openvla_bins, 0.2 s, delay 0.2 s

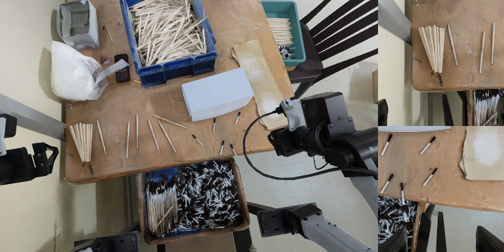R 259 25 578, -11 -6 99, 95 -31 9, 60. L -361 66 467, -6 -16 99, 99 -15 3, 98. Camera 760, 0 -29 -96

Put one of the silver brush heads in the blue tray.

113 138 143 126 127 122 109 128 128 128 128 128 128 255
